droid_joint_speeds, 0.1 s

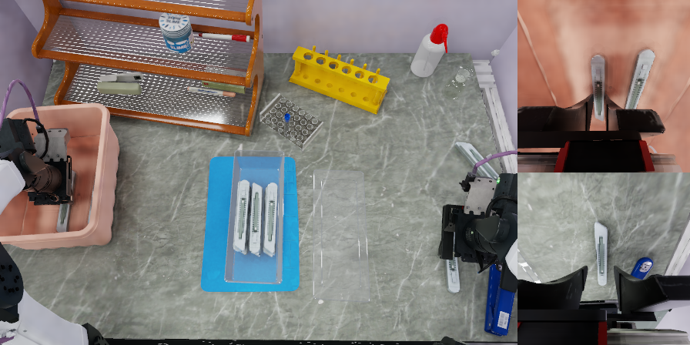R joints -18 76 40 -35 -4 -13, 224 -371 37, 33 -2 -94, -8 -100 0, 53. L joints 22 105 64 -29 1 20, 332 454 20, 33 10 -94, 7 -99 -9, 23. Camera 14 -5 845, 42 3 -91, 2 -100 -3

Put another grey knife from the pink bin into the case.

[0.01, 0.09, -0.14, 0.24, 0.00, 0.01, 0.38, 0.02, 0.06, 0.01, 0.01, 0.09, 0.00, 1.00]
